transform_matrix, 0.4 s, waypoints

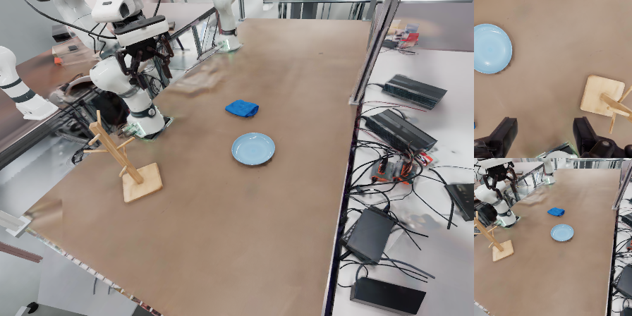R 157 371 418, 1 0 -100, 89 -45 1, 62. Camera 588 880 734, -55 -35 -76, -41 91 -11
matrix: 0.452 0.892 0.009 0.157 0.892 -0.452 -0.003 0.371 0.001 0.009 -1.000 0.418; gripper: 0.062

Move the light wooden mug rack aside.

matrix: 0.517 0.856 0.010 0.196 0.856 -0.517 -0.001 0.330 0.004 0.009 -1.000 0.406
